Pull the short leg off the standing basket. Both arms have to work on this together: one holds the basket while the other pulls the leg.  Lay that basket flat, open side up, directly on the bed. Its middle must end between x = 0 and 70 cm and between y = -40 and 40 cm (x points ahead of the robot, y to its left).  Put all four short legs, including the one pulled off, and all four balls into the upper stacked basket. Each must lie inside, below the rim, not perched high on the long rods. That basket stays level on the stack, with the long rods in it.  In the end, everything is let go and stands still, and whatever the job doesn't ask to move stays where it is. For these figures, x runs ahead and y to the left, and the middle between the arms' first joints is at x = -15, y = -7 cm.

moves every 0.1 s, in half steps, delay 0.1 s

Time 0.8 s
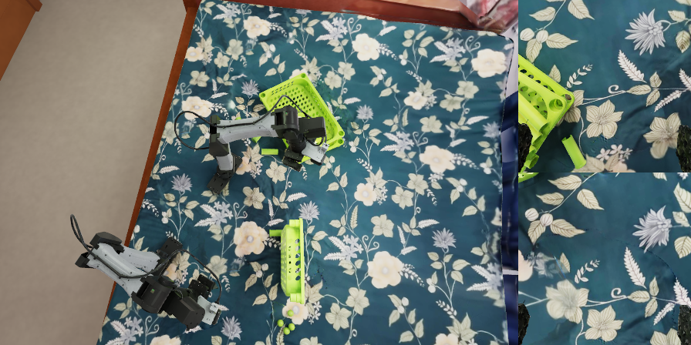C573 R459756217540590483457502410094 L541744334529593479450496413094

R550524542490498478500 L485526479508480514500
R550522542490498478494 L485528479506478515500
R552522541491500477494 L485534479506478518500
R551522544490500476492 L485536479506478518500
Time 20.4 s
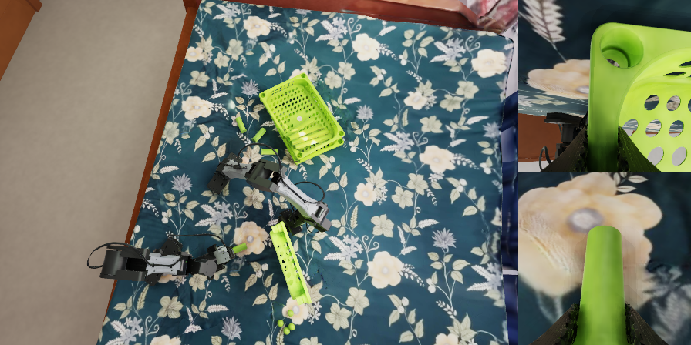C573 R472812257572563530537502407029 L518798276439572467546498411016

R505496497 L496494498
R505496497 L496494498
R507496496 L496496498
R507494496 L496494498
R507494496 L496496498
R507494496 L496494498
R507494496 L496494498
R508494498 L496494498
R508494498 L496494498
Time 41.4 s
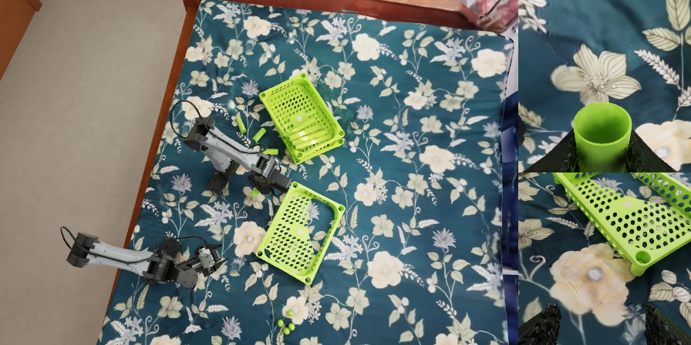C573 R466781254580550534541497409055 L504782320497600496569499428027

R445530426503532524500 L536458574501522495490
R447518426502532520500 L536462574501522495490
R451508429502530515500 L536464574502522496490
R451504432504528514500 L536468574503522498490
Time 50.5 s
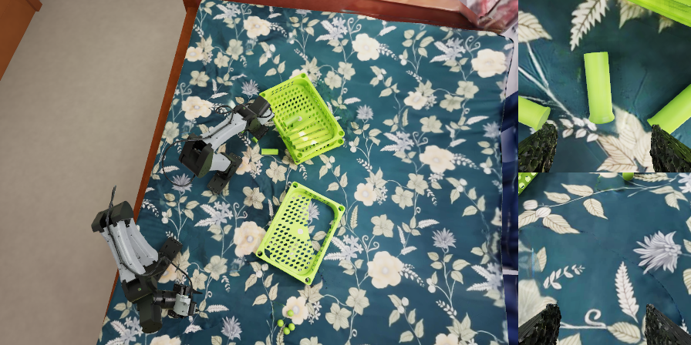C573 R445780212575565485482498402055 L500790387522595522568501427062

R498506504 L514500515520490472500
R499506503 L516498516517492474500
R499504503 L511502515516492476500
R499504503 L511498515515492477500
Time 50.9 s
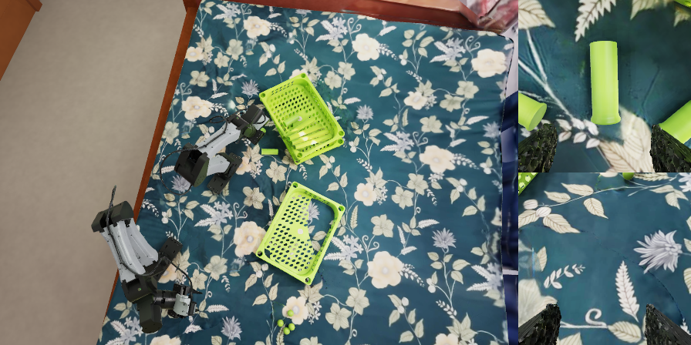C573 R445780212575565485482499402055 L497796386526592529572502430062

R499504503 L515490514515494477500
R499504503 L521488516513496479500
R499504503 L525488518512498481500
R499504503 L525492518510498482500
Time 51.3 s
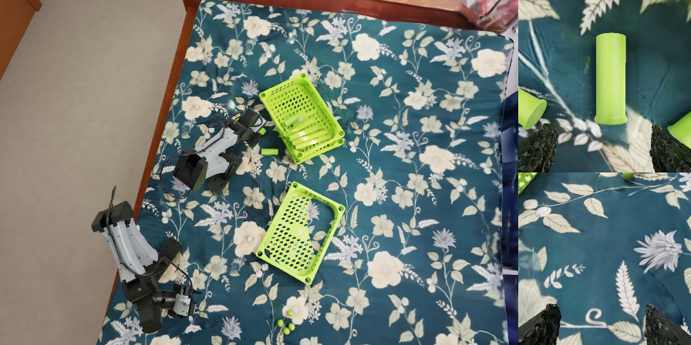C573 R445780212575565485482499402055 L495799385527591532573502432062

R499504503 L524494516509498483500
R499504503 L524494516509498483500
R499504503 L523488515507498484500
R499504503 L523484515507498484500
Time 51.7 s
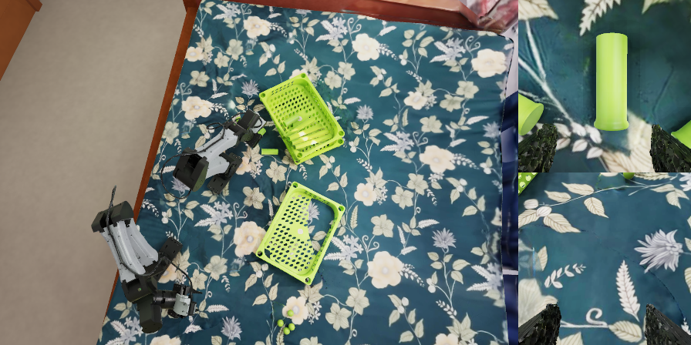C573 R445780213575565486482499402055 L495801386528590533574502432062

L523482515505498485500
L521482513505498485500
R499504503 L521482513505498485500
R499504503 L523482512505498485500
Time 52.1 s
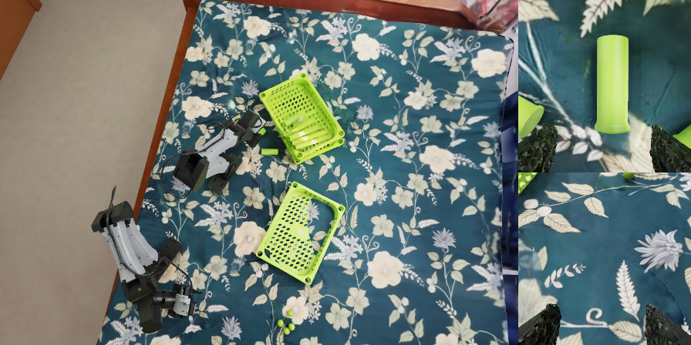C573 R445780213575565486482499402055 L495801386528590534574502433062

R499504503 L522482510505498485500
R499504503 L522482510505500485500
R500504500 L522482510505500485500
R500504500 L522482510505500485500
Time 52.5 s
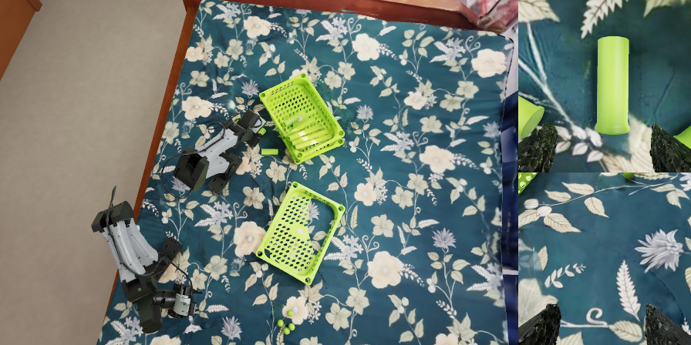C573 R445780213575565486482499402055 L495801386529590534574502433062

L522482510505500485500
L522482510505500485500
L521482508505500485500
L518484508505500488500
L513486506504500491500
L510488506503500494500
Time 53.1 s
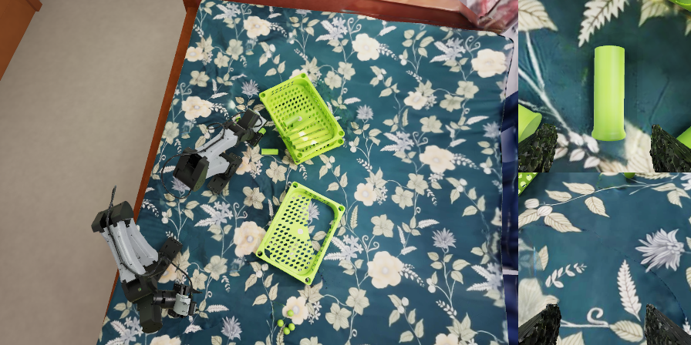C573 R445780213575565486482499402055 L497800387531588535574500433062

L509490504503500494500
L509490504503498494500
L509490504503500494500
L509490504503500494500
L509490504503500494500
L509490504503500494500
L509490504501500495500
L508490502501500495500
L508490502501500495500
L509508504
L512524505
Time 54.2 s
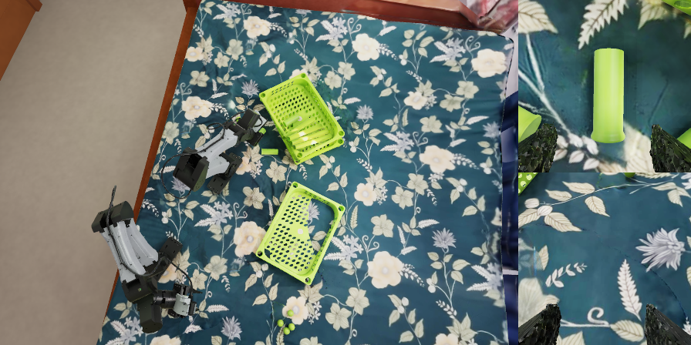C573 R445780213575565486482500402055 L497800387532588535574500433062

L516538507
L518538510503498494500
L520520514505498492500
L521512516507498491500
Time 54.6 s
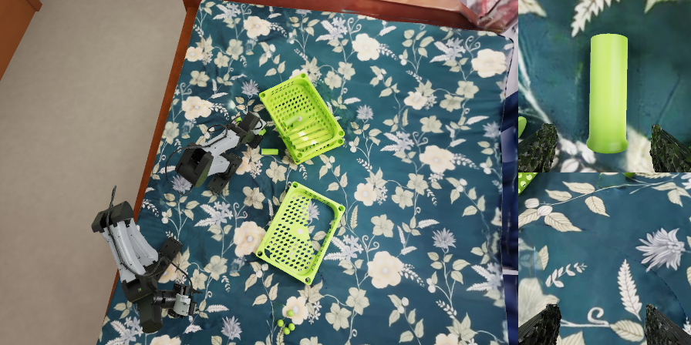C573 R445780213575565486482500402055 L497807387530589533575499434062

L523504519509500492500
L519510517508500493500
L516510511506502494500
L516506511506502494500
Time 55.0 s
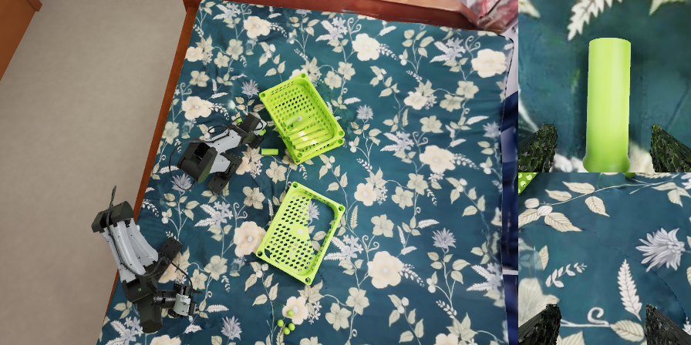C573 R445780213575565486482500402055 L498810388532588534575499434062

L516506511507502496500
L515508510
L512510509
L512504509
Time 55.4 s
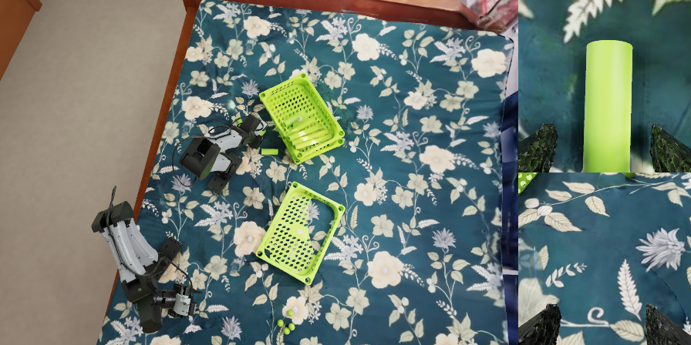C573 R445780213575565486482500402055 L499813389532588535575499434062

L512498509
L508498505
L506498503
L505498501
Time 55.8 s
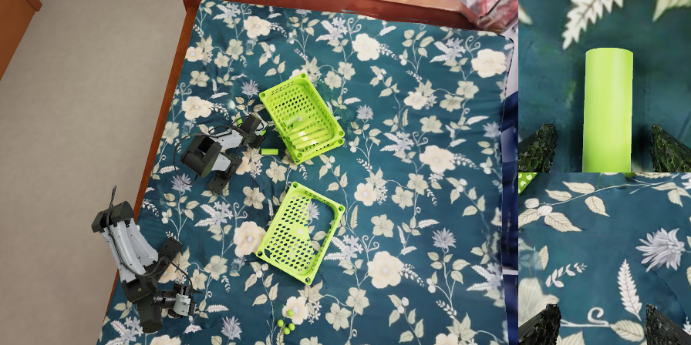C573 R445780213575565486482500402055 L499813389533587536575499434062

L505498501
L505498501
L505498501
L505498501
L505498501
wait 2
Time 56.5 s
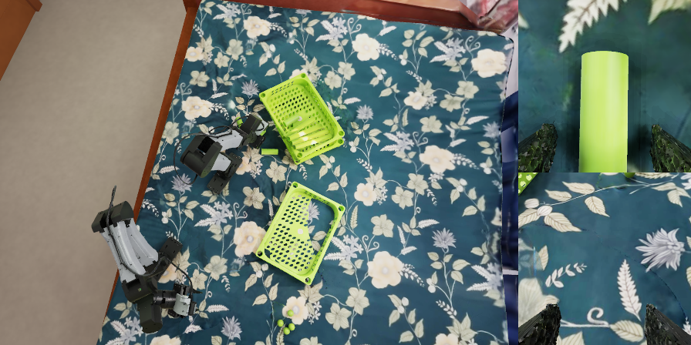C573 R445780213575565486482500402055 L500813389534587536575499433062

hold
hold
L500500500500498500460
L500500500500498500460
L498500501500498500460
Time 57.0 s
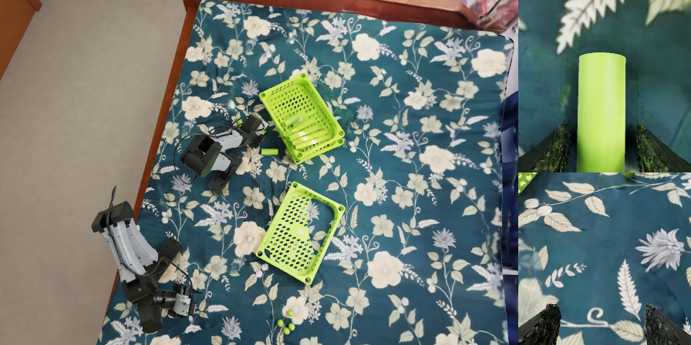C573 R445780213575565486482500402055 L500813389534587536574498433035

L498500501500498500473
L498500501500498500474
L498500501500498500474
L495484499
L492470495
L490444492
